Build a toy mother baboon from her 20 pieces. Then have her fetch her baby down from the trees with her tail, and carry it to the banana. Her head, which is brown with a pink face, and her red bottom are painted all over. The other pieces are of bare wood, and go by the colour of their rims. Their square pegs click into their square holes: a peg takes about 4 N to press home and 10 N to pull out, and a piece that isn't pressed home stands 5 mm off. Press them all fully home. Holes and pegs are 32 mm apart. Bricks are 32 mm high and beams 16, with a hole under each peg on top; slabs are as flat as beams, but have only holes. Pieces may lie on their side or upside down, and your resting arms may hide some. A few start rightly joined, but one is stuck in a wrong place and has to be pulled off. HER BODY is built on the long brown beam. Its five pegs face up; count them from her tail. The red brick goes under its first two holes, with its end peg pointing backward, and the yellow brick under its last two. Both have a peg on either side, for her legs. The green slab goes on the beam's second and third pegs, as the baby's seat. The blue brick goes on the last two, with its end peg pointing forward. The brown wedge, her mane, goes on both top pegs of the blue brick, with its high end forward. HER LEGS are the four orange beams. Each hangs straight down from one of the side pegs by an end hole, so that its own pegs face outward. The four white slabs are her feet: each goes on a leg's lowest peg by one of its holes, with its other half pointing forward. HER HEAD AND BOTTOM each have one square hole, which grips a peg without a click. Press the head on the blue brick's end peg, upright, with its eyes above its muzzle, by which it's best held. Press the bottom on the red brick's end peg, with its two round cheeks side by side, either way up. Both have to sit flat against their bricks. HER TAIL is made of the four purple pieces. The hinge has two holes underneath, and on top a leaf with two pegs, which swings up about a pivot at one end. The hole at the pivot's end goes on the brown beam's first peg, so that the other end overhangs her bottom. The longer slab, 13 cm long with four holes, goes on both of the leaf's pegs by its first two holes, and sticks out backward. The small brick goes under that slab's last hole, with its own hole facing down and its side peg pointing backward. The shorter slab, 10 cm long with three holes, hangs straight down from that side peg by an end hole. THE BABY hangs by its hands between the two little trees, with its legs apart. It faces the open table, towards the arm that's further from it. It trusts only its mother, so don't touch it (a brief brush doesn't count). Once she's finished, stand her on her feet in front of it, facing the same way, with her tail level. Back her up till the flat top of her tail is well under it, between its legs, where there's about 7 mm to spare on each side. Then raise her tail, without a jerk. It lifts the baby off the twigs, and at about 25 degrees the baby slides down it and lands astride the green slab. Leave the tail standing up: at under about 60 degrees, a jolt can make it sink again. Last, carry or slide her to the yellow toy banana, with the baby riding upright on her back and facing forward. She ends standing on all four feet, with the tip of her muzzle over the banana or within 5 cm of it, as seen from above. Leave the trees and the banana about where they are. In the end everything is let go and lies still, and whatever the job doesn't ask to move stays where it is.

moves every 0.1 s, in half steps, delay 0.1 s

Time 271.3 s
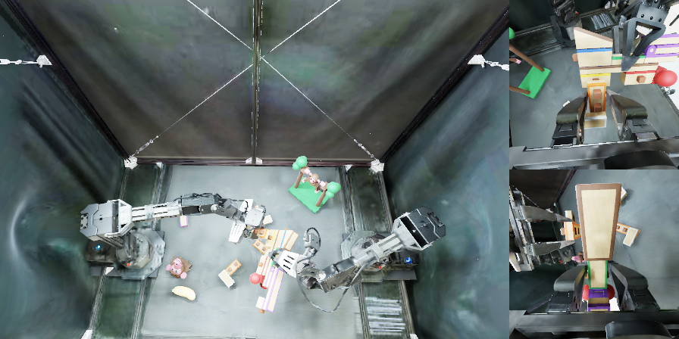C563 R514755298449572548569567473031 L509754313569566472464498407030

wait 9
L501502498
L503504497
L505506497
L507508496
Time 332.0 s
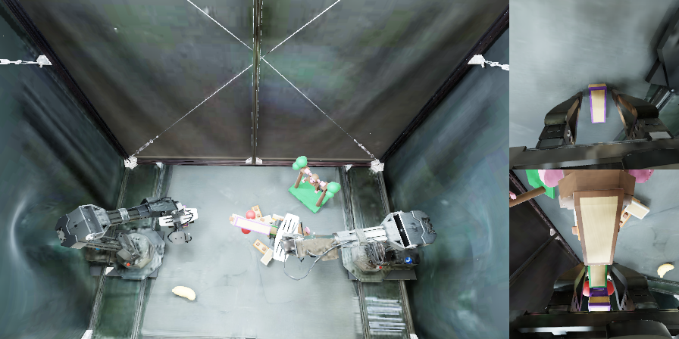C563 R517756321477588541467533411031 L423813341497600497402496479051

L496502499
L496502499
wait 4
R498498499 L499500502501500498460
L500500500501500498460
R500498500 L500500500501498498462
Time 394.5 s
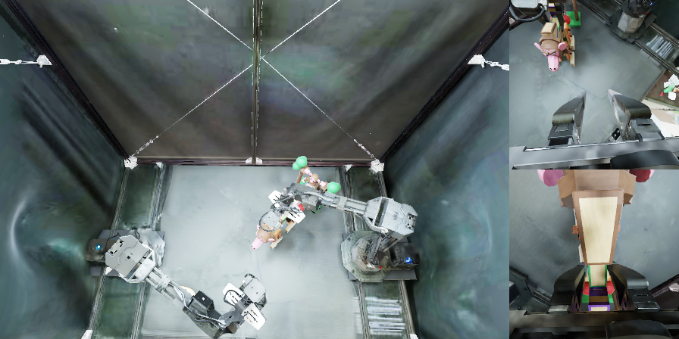C563 R530788339487598489430499571031 L507762270555569547570492429037

R527500530
R527498530
R529498530
R529498532
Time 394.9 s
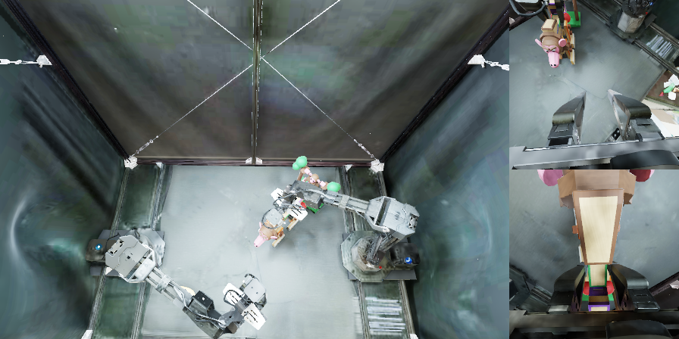C563 R533788341487598489430499571031 L507762270555569547570492429037

R527498530
R526498527
R528498528
R528498528
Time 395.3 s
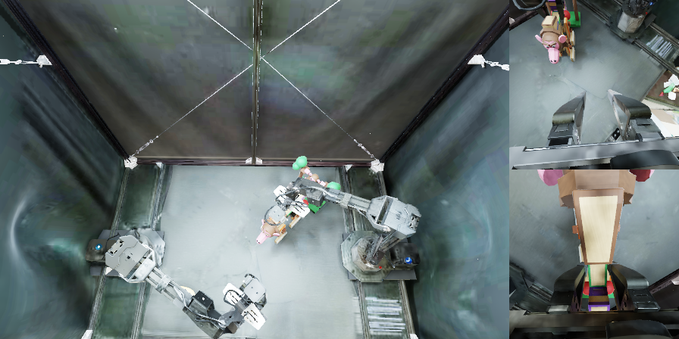C563 R535788344487598489430499571031 L507762270555569547570492429037

R526498527
R523498523
R524498521
R523498523
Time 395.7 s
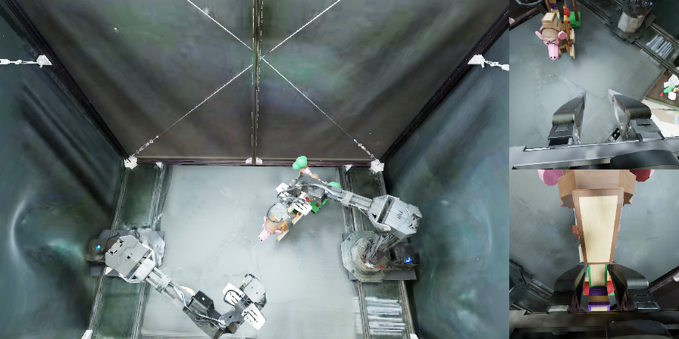C563 R537788346487598489430499571031 L507762270555569547570492429037

R522498520
R519498515
R517498513
R514498510
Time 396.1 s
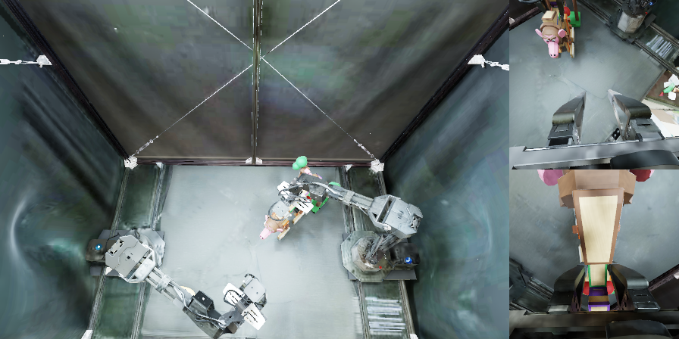C563 R538789348487598489430499572031 L507762270555569547570492429037

R514498510
R514498510
R510498509
R505498503
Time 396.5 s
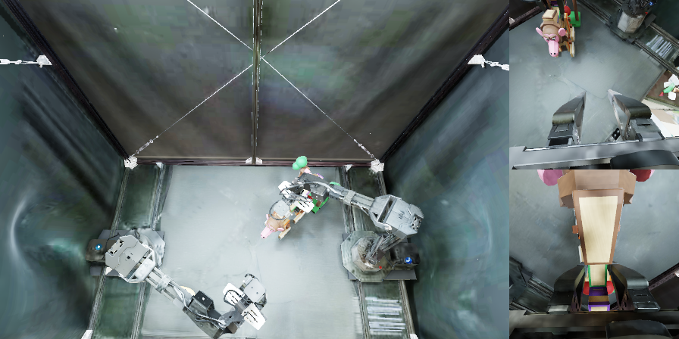C563 R540789349487599489431498572031 L507762270555569547570492429037

R501498502
hold
hold
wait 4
R498500499500500500516 L500500500499498502514
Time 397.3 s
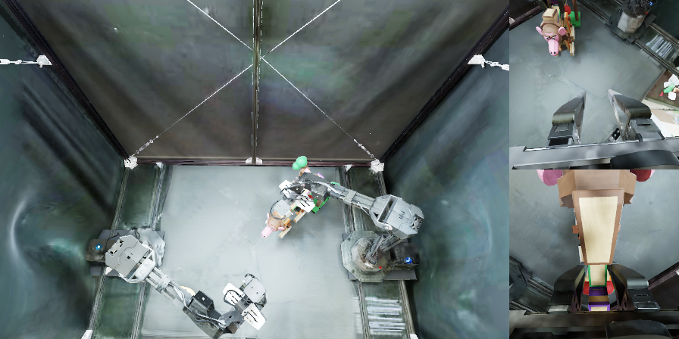C563 R540788349487599490431498573031 L507762270555569547570492429037

R498500499500500500516 L500502500499498502514
R500500500500500500513 L500500500500500500508
L502496499
L502496499
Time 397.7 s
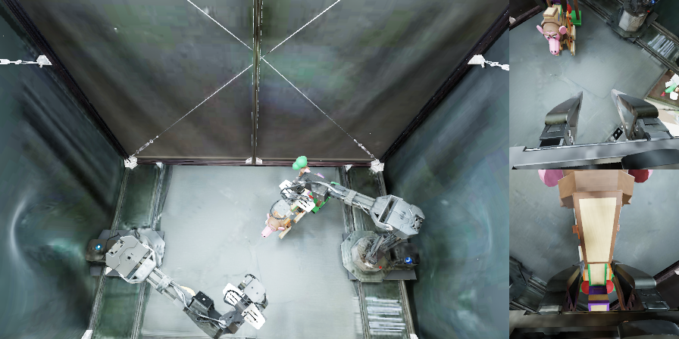C563 R540788349487599490431498573045 L507762270554570547571493430050

L502496501
L502496501
L502496501
hold
R500498500
R500492500
R499474504
R498456506
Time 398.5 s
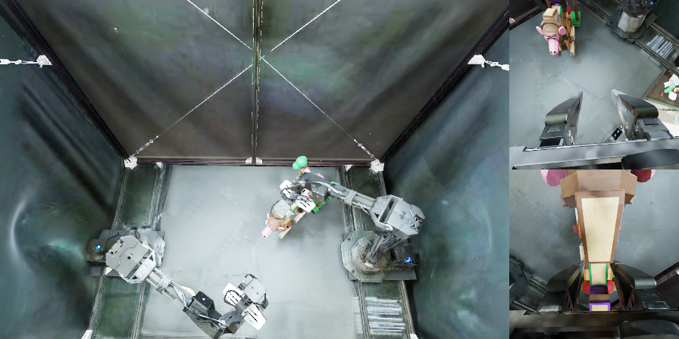C563 R540787349488599489431499572045 L507762270554569547571492430050

R507424512500508506500
R515400521499514512500
R534376527497524520500 L490510499493492502500
R548362531494532523500 L478520496488486505500
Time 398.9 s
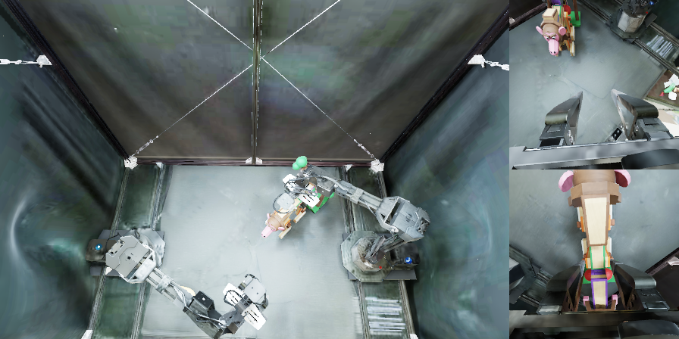C563 R544770352480597489438497578045 L506762270553571547572492431050

R564354525494538530500 L456542493475472510500
R572350517495540534500 L437560490467460514500
R579348500499538537500 L410570489461446521500
R580350486501534535500 L395570489458436526500
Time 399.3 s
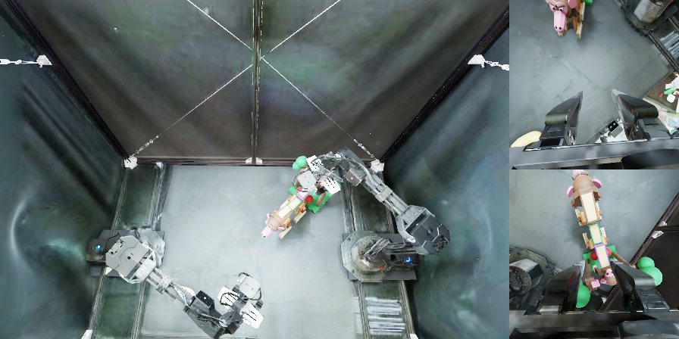C563 R558744355460591493460489591045 L495773267535583543588487454050

R581370476502528532500 L409548509464444526500
R580390469501524527500 L430528531473456526500
R583442482495516517500 L468500574482478522500
R588484496492506508500 L496482604489494518500
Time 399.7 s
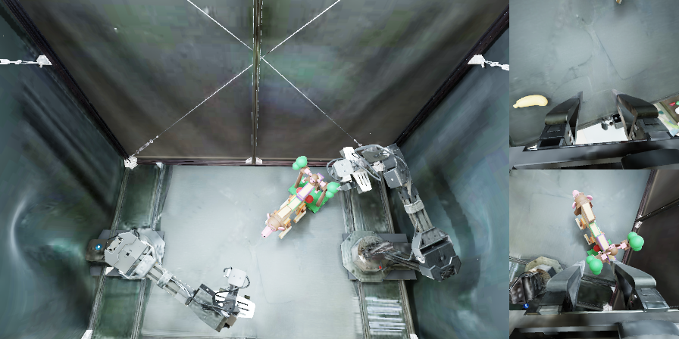C563 R571728351448585500474484595045 L486779271515592536596495474050

R598540513480498507500 L513468634495510513500
R608580520467490506500 L518462647497518512500
R619596512461488521500 L512458654499522510500
R622598499459488537500 L505458654500524508500
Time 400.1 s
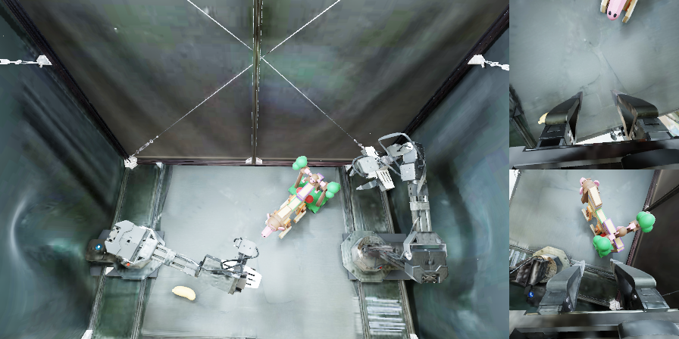C563 R591737353445582486468494595045 L490773295510594533593503463050

R598590497471494555500 L495456654500524506500
R570584502482500568500 L487456654502524507500
R521584530495508569500 L490458642503522505500
R488588555500516564500 L495460631505522503500
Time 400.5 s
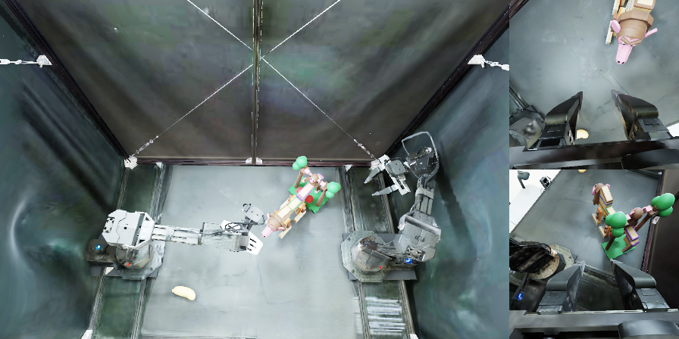C563 R606752355420556478469493595045 L489766322510594533584510447050

R451600576500526554500 L532458601505520495500
R433608590499534545500 L563454574505518487500
R426620586491540535500 L607466540506516479500
R424628577485544527500 L636476517507516475500
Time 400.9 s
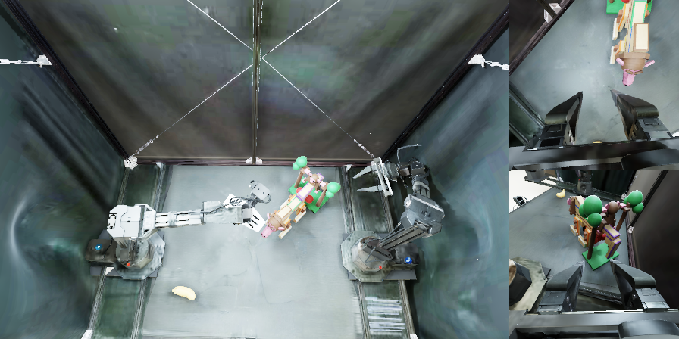C563 R596770370405532495490485598045 L499759336519592534577508436050

R432634557477542517500 L638490503507514475500
R436634539475540510500 L629498496506514477500
R447614519476530504500 L599508495505512483500
R457596505479522501500 L573516496502510486500
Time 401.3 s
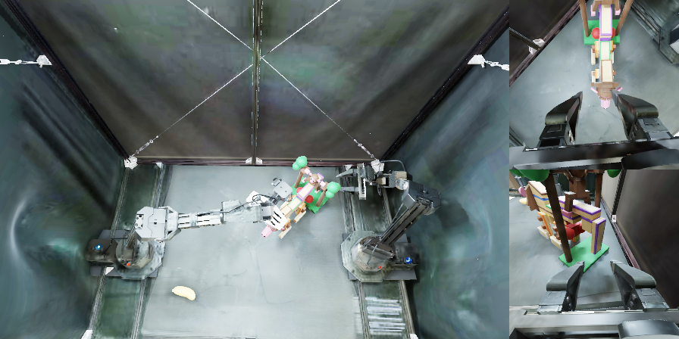C563 R584794380405526516516497599045 L523759337535587536571500430050

R472560497485512500500 L542514498501504490500
R479536493491504502500 L521512499500502494500
R486518492 L511506499
R488510489 L504504499
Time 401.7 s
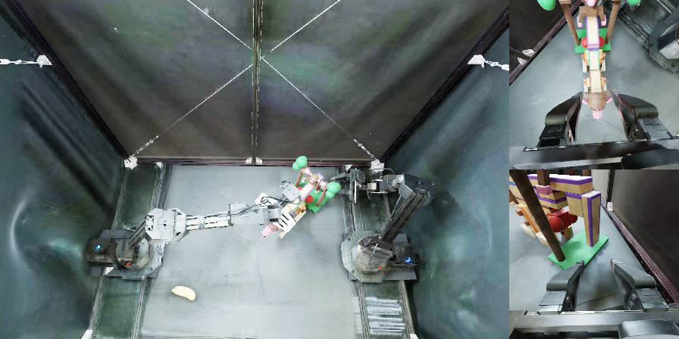C563 R582800381406528519520500598045 L526760337538585536570499428050

R492504490 L502504499
R493504488
R493504488
R493504488
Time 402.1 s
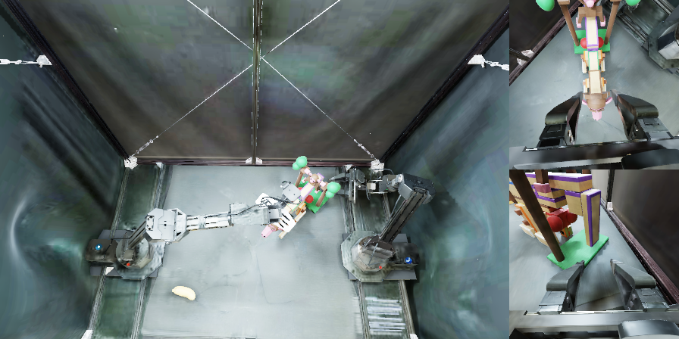C563 R582800380406527519520501598045 L527760337539585536570498428050

R494502492
R495500495
R497500497
hold
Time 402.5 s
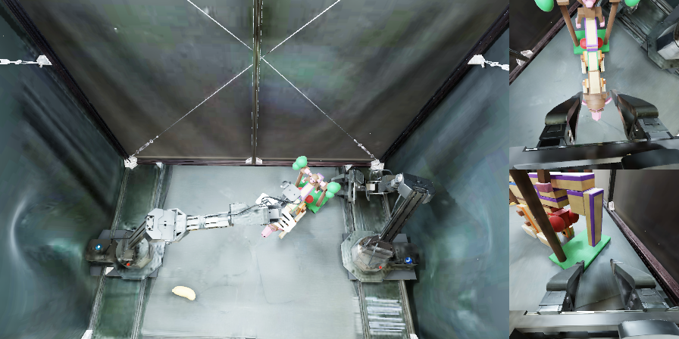C563 R581801379405527518520502598045 L527760337539585535570498428050

hold
hold
hold
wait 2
R496504499501500498460
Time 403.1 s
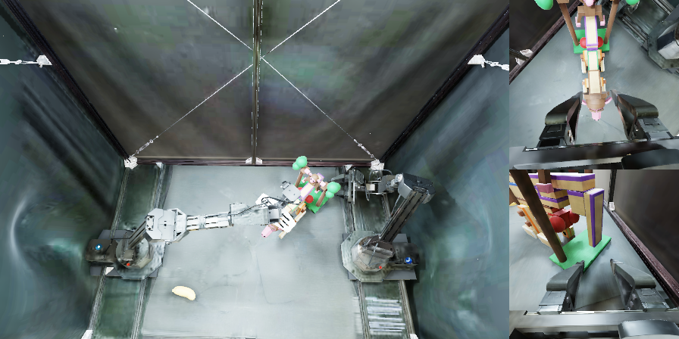C563 R581800379405527518519502598045 L527761337539585535570498428050

R492506498500498500460
R487508501500498500474
R485508502498500499494
R484508504
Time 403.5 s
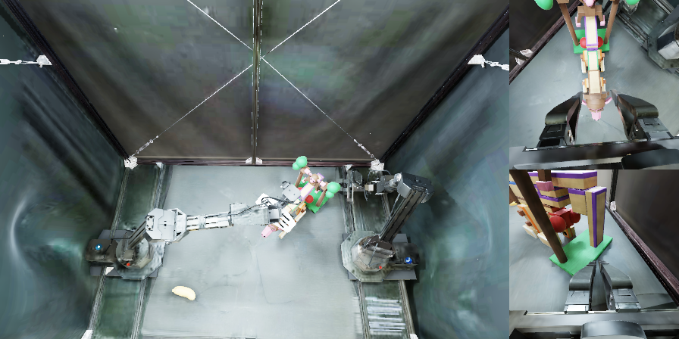C563 R578802379405527517519502598002 L527761337539585535570498428050

R482508506
R476510506
R469512507
R463514507
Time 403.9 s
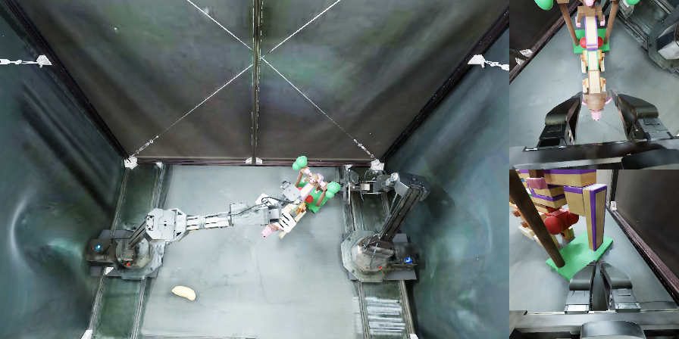C563 R575803380405527517519502598002 L527761337539585535570498428050

R461514506
R463514507
R467512508
R480504505
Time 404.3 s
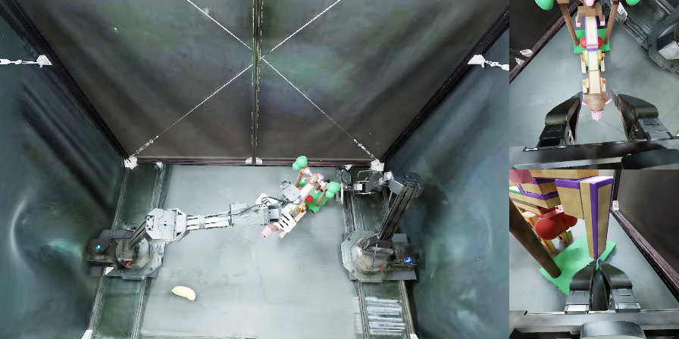C563 R568805381405527517519503598002 L527761337539585535570498428050

R492494506
R502490509502498499500
R506484510
R509478515502496499500
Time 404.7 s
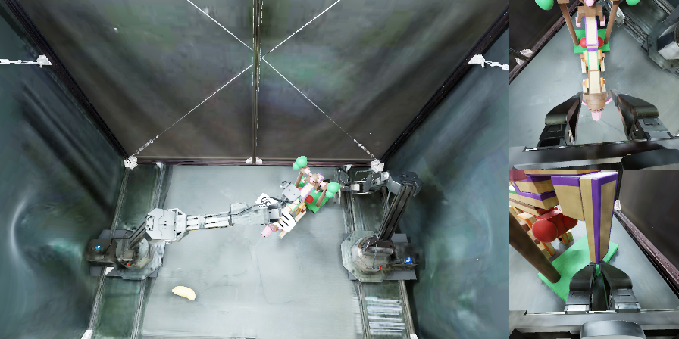C563 R566805380405528515517504598002 L527761337539585535570498428050

R510474517
R510474517505498497500
R511470520505498497500
R510470517505496497500
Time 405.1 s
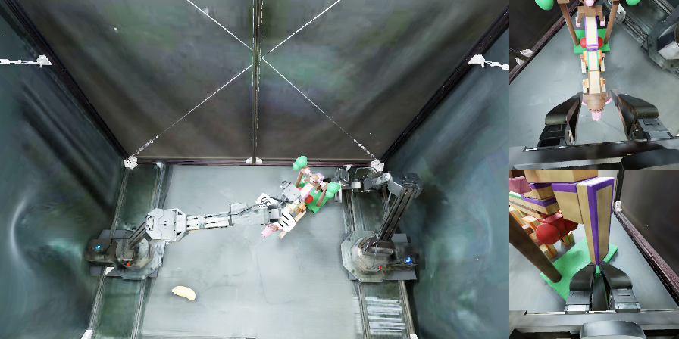C563 R567803381405529513515505599002 L527761337539585535570498428050

R510470519504496499500
R510470517504496499500
R510470517504496499500
R510468517506498500500
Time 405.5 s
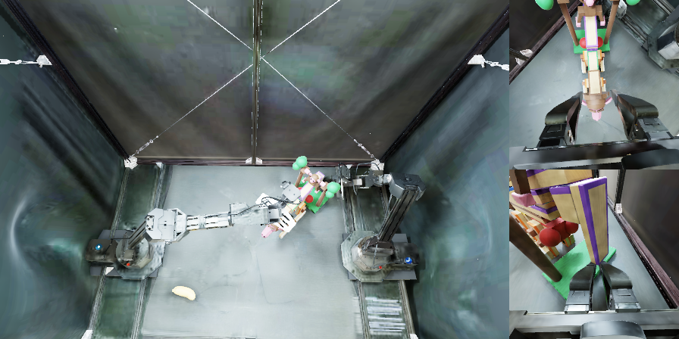C563 R568800382405529510512505599002 L527761337539585535570498428050

R508468517506498500500
R508468517504498499500
R508468517505496497500
R509466515505496497500
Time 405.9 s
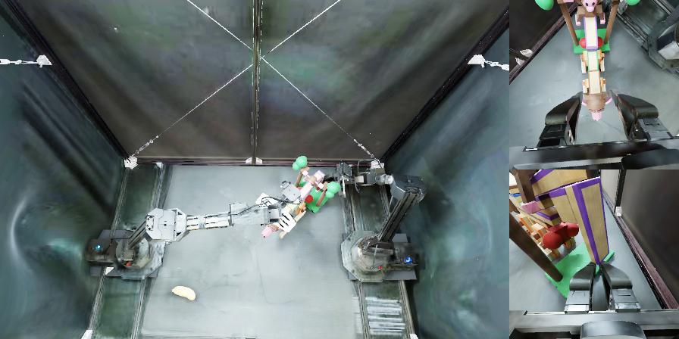C563 R569796383405530508509505599002 L527761337539585535570498428050

R507466514506496500500
R507466514506498500500
R507466514504498499500
R507466514505498497500
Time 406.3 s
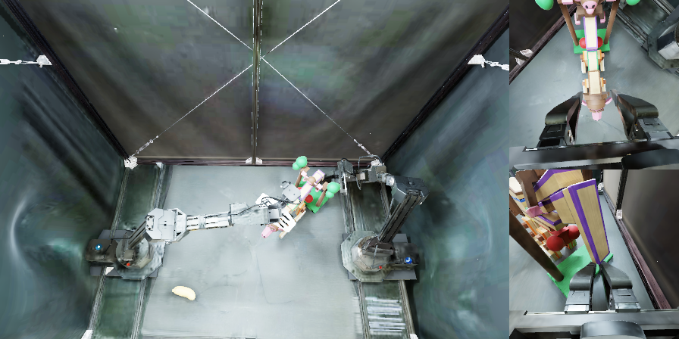C563 R570793383405530506507505600002 L527761337539585535570498428050

R507466514505496497500
R505468514506496500500
R505466514506496500500
R505466512504496499500
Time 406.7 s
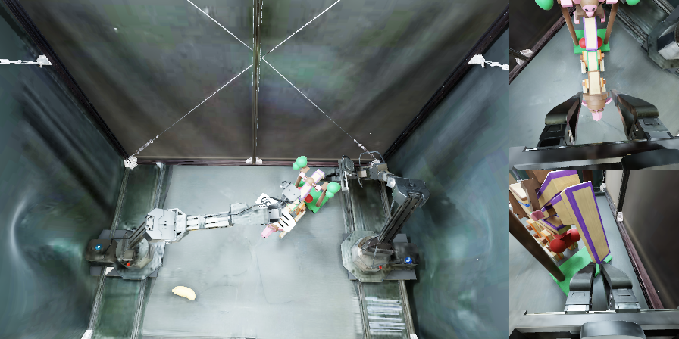C563 R570790384405531503504504600002 L527761337539585535570498428050

R505466512505496497500
R503468511507498498500
R503468511506498500500
R503466511504498499500
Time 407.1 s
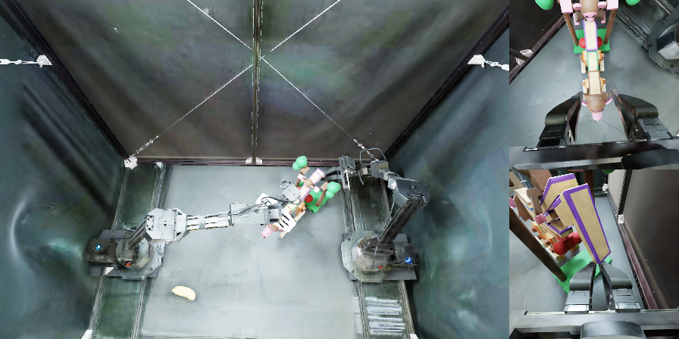C563 R570787384405532501502504600002 L527761337539585535570498428050

R501466511504496499500
R501466511505496497500
R500466508507496498500
R498466506507496498500
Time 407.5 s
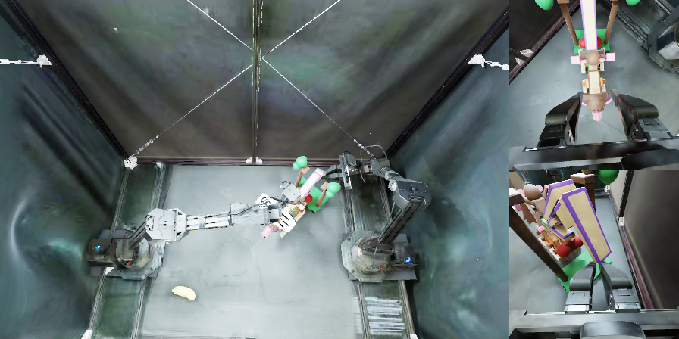C563 R571784384405532499500505600002 L527761337539585535570498428050

R498466508507496498500
R498468508504496499500
R496468507504494499500
R495464505505494497500
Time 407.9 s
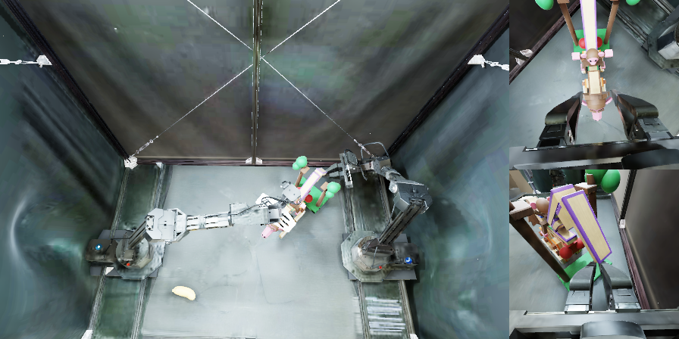C563 R571781383406533496497505600002 L527761337539585535570498428050

R495462505507494498500
R493458502507494498500
R491456502507492498500
R490452499507492498500
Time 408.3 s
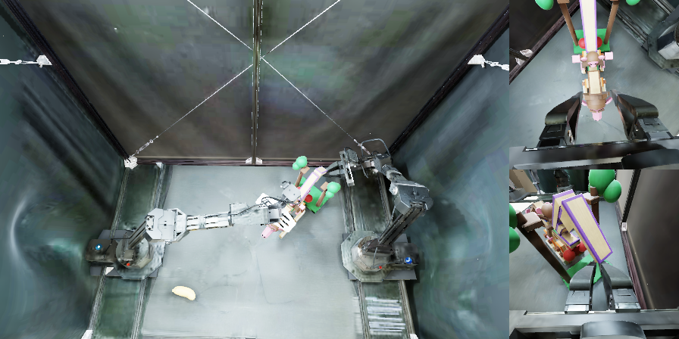C563 R570776383406534492494504600002 L527761337539585535570498428050

R486450496505490497500
R485448494505490497500
R484448492507490498500
R480448489507488496500
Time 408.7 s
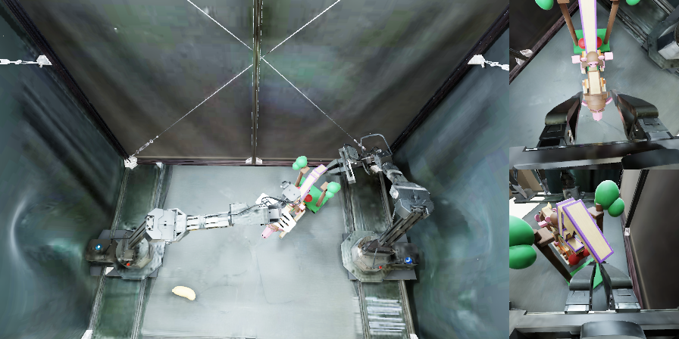C563 R568769380407535487488504599002 L527761337539585535570498428050

R478448488507488496500
R480450489507490498500
R481452487507490498500
R481456487505490497500
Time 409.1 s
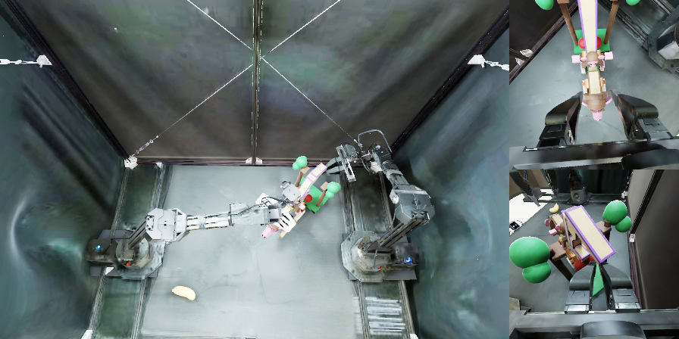C563 R565763377409537481482504598002 L527761337539585535570498428050

R480458489507492498500
R480464489507492498500
R484466492507494498500
R485470494506496500500
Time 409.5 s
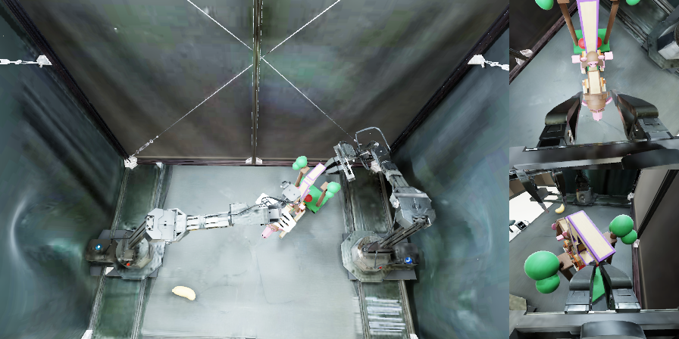C563 R563760375410538478477504597002 L527761337539585535570498428050

R486474496506496500500
R492478500
R495480505
R498482508
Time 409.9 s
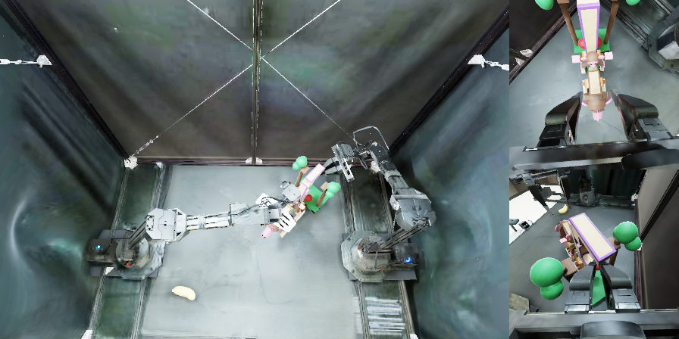C563 R562758373411538476475504597002 L527761337539585535570498428050

R498484508
R498484508
R498484508
R498488506
R498492506
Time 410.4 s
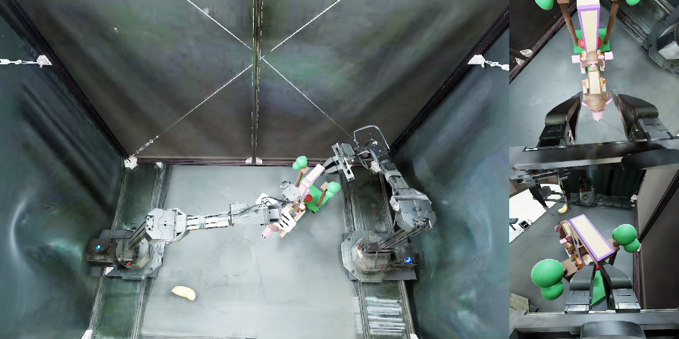C563 R561757374411539476475502597002 L527761337539585535570498428050

R499496504
R499496502
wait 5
R506502502 L503512505500498500500
R509500504 L507524506500496500500
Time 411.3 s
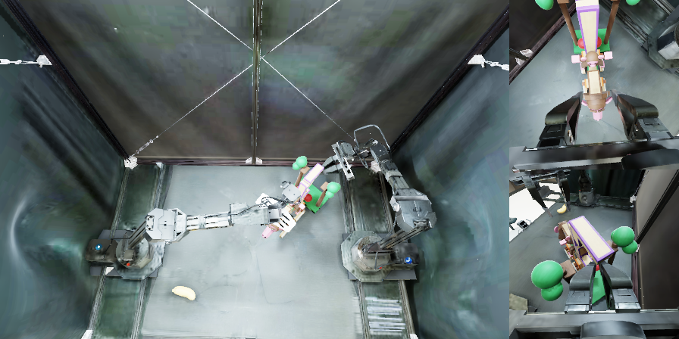C563 R561756374411539477476501597002 L527761337539585535570498429050

R530504506 L511544513499494502500
R546508506 L513562520499494502500
R565512504 L512562524
R572514500 L512556526499496502500
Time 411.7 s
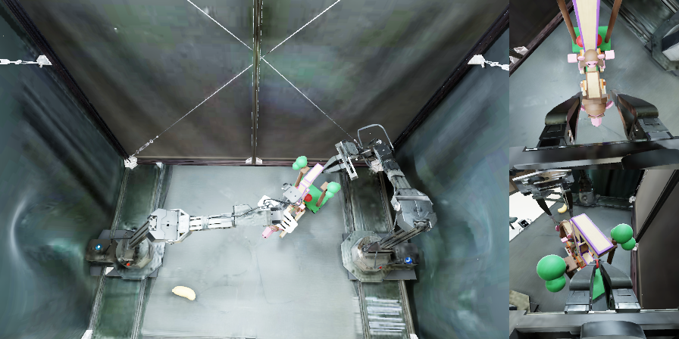C563 R567756375410539478476500597002 L529769338538585536571497430050

R562516493 L507538520
R552518491 L505528514
R529516491 L502514509
R515514491 L500510506
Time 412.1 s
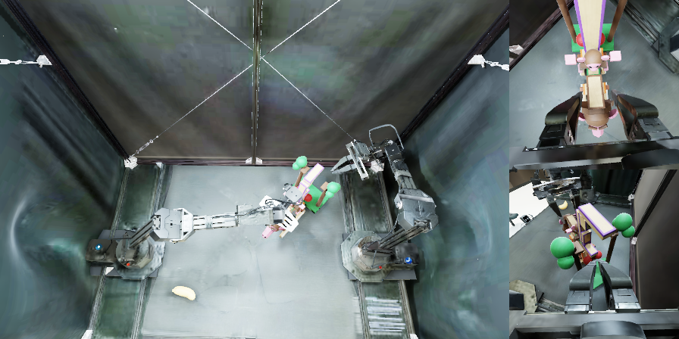C563 R576756374411539478476499597002 L530774340537586536572498431050

R506514493 L498506508
R506514493 L498506508
R506514493 L498504508
R505512495 L500504508
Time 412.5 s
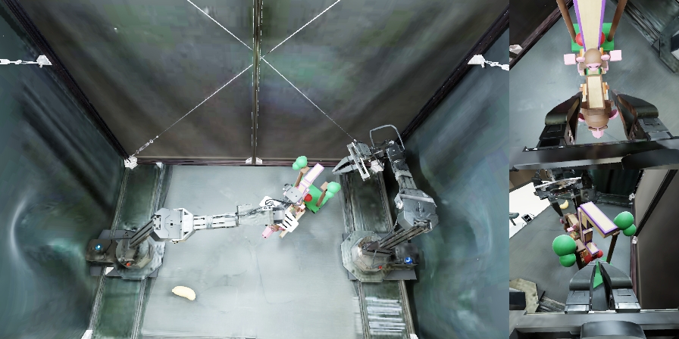C563 R576757374411539478476500597002 L530774340537586536572498431050

R502508499 L498504506
R500506500 L499504504
hold
hold
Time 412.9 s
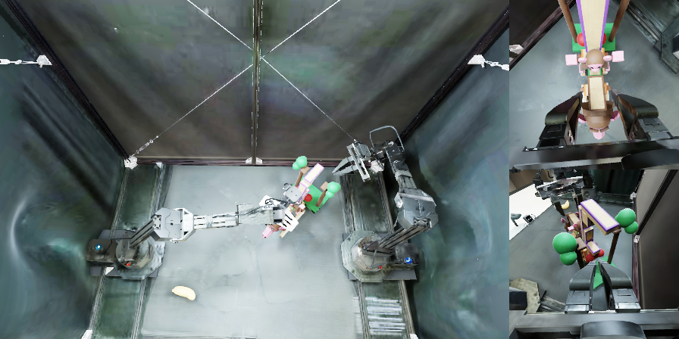C563 R576758374411539477476501597002 L530774341537586536572498431050

hold
hold
L501500498500500500460
L501500498500500500460
L501498498500500500463
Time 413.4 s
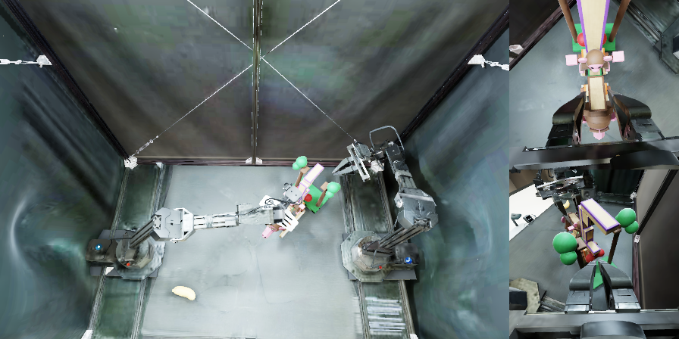C563 R576758373411539477476502597002 L530774341537586536573498431030

L501498498500500500470
L501500498500500500470
L501500498500500500470
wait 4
L499498498
L495496495
L491496487
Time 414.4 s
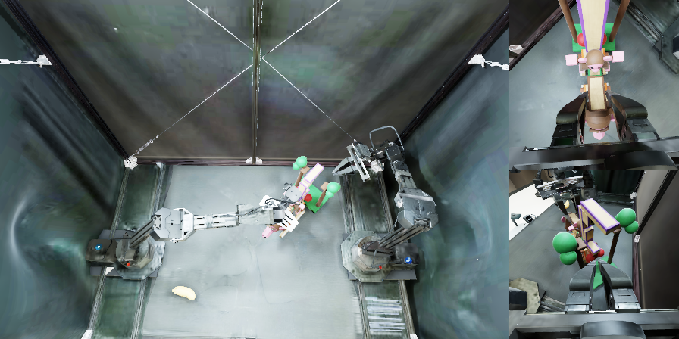C563 R576758374411539477476502597002 L530774341537586536573498431030

L486496482498500501490
L476496473
L470496463
L465496454
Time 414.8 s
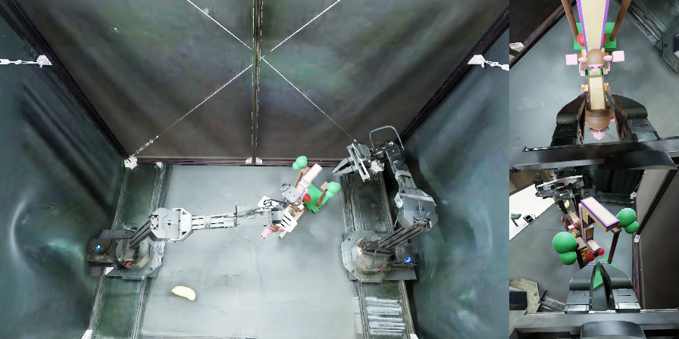C563 R576758374411539477476502597002 L527774339536586537574498433030

L461498444
L458496438
L459496434498502501490
L460496432
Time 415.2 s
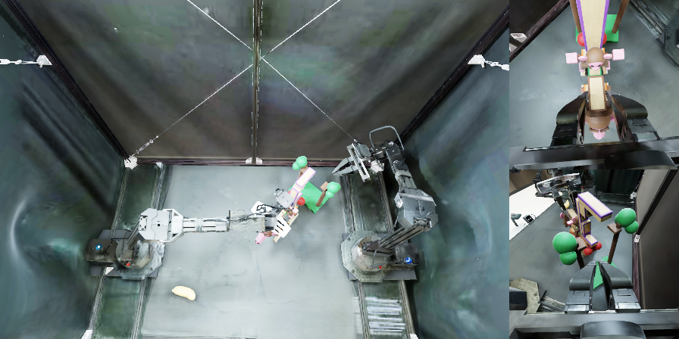C563 R576758374411539477476502597002 L521775334535586538575499434030

L460496430
L460498432498506501490
L460498432496506499490
L458498431496506499490
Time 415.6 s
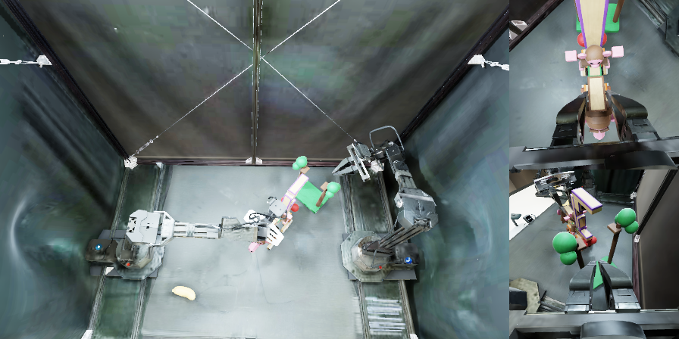C563 R576758374411539477476502597002 L514774326535586538575499434030

L460496432496508499490
L459498436498508501490
L457498441498506501490
L456498445
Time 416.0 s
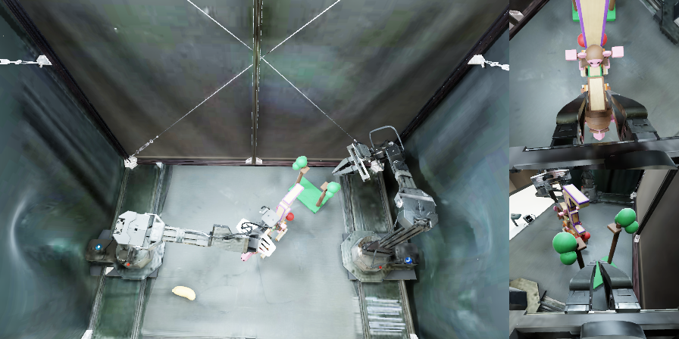C563 R576758374411539477476502597002 L508774317536586537573499432030

L454498447
L454498445496506499490
L454498445496508501490
L454498447498508501490
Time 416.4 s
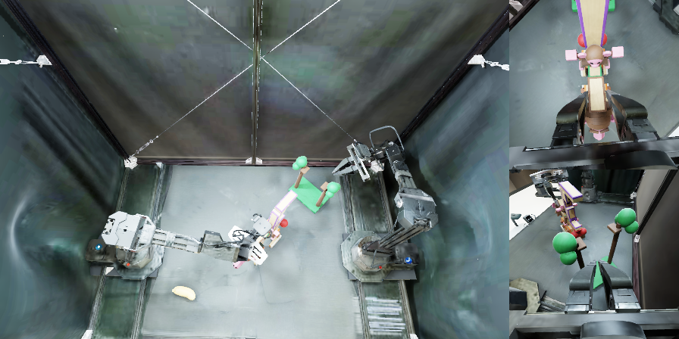C563 R576758374411539477476502597002 L501774310537586536572499430030

L453498451498508499490
L454498455498508499490
L453498457498508499490
L453498459498508499490
